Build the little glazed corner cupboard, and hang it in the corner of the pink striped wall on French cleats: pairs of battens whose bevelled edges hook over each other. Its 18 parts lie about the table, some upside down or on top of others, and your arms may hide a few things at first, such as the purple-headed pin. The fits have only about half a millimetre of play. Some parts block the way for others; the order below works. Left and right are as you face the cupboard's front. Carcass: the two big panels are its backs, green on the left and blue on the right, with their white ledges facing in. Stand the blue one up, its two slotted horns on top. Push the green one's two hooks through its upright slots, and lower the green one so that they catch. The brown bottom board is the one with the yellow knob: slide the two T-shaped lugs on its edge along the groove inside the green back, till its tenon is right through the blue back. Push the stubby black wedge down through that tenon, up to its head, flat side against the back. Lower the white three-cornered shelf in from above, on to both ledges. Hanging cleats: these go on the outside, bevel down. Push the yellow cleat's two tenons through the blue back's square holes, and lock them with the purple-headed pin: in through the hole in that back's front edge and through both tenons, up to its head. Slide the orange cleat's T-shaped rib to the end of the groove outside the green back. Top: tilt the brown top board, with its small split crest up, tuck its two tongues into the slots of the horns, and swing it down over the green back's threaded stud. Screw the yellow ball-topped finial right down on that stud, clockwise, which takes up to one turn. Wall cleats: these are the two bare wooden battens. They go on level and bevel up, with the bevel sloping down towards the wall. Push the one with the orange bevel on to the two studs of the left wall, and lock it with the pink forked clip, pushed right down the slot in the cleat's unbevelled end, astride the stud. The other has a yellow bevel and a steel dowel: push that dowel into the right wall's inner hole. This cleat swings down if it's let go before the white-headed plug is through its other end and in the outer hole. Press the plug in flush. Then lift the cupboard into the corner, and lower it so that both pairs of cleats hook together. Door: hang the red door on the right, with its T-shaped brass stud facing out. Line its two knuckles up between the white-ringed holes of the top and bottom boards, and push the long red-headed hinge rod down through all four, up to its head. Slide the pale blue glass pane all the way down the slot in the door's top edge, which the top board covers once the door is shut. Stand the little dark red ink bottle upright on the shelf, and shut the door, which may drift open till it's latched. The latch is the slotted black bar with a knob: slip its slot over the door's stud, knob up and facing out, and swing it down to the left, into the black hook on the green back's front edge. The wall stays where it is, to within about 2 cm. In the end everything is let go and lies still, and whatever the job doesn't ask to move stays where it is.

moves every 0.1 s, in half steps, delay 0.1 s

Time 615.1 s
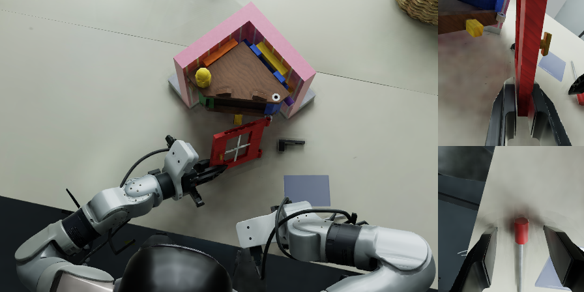C575 R529733268495600498479501598048e562660252 L504719299586530541549465420009e426700254

R502502499501500497460
R502502499499500498465
R500502500500500500485
R500502500500500500487
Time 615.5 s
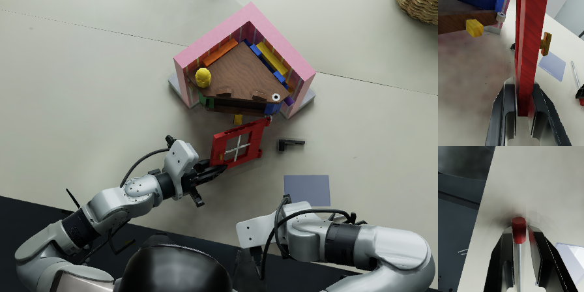C575 R530733268496600498479501598014e562660253 L504719299586530541549465420009e426700254

R499502498500500500487
R500502500500500500487
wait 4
R495492504
R493482509
R490474514
R486470514501500502490
R486470514
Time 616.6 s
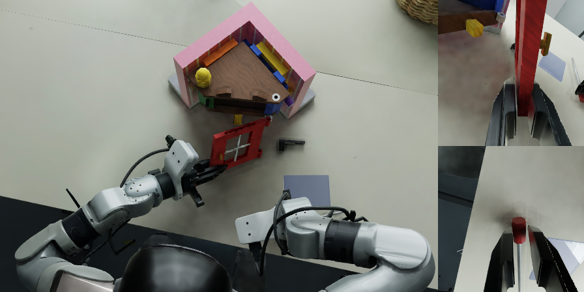C575 R529730270497600500480500598014e561659253 L504719299586530541549465420009e426700254

R486470514501500504490
R477448525502502506490
R470426536503504508490
R462402549507506513490
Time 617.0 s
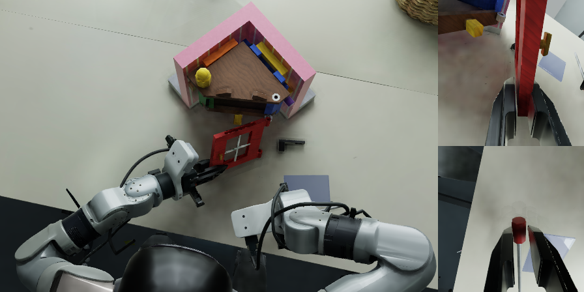C575 R526723274494600500480499598014e560655254 L504719299586530541549465420009e426700254

R459392553506508517490
R461384556508512523490
R461382558509514526490
R466384561511518532490
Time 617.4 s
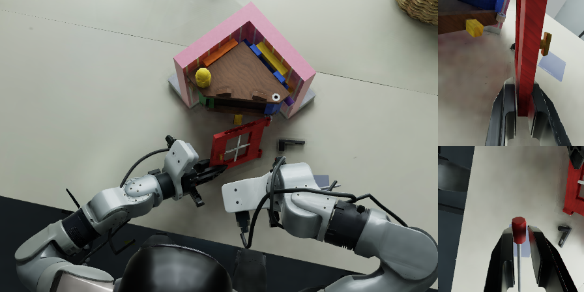C575 R520704283485599505487493599014e559648254 L504719299586530541549465420009e426700254

R469384562513518536490
R476390559516520539490
R480396556517520541490
R486406551518520540490
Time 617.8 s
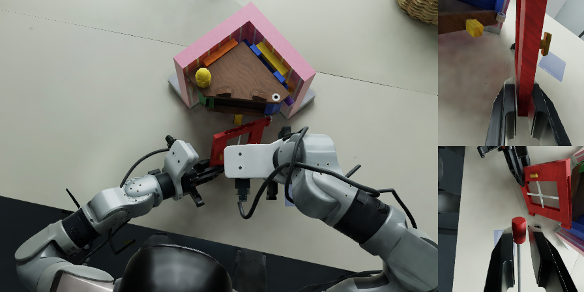C575 R516688293466593514502486599014e559644252 L504719299586530541549465420009e426700254

R488412549518520540490
R493418545518520540490
R496422542519520542490e510512492
R499430539519520542490e512516492
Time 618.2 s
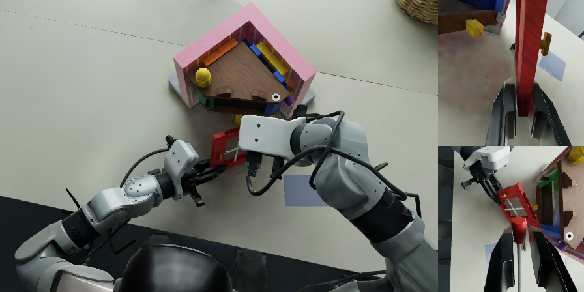C575 R516676300450582526518481596014e560644250 L504719299586530541549465420009e426700254

R501430538518520540490
R502430535520520539490
R503434533520520539490
R506438530521520541490
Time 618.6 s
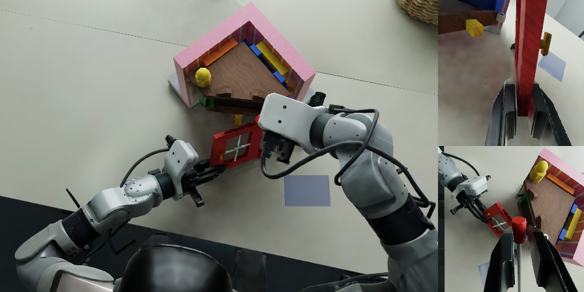C575 R517668306438567540536479591014e562647248 L504719299586530541549465420009e426700254

R506438528521518541490
R507440527521518541490
R507440527521518541490
R509442525521518541490
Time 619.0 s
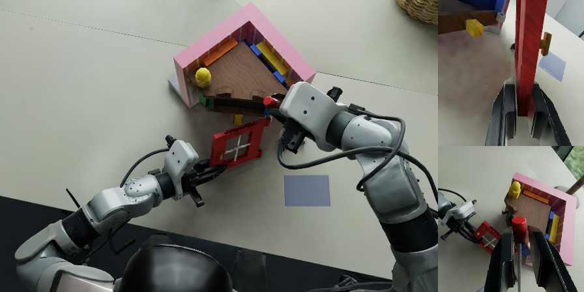C575 R519663311431549554552481583014e564650244 L504719299586530541549465420009e426700254

R511442524521520541490
R512442521523520541490
R511444519523518541490
R513444519523518541490
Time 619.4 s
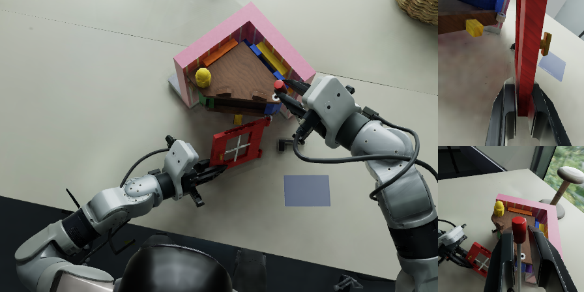C575 R522658316431528567566488574014e566653241 L504719299586530541549465420009e426700254

R515444518523518541490
R517444517523520541490
R518444515525520540490
R512452509520512527490
